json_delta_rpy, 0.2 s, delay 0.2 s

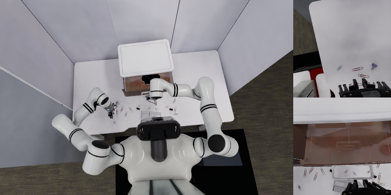R 322 -11 249, 21 0 -98, 4 -100 1, 19. L 282 263 138, 0 0 -100, 99 -14 0, 19. Camera -20 41 1324, 31 -1 -95, -7 -100 -1

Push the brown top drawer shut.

{"right": {"position": {"x": 28.2, "y": 1.5, "z": 1.1}, "grip": 0.32}, "left": {"grip": 0.32}}
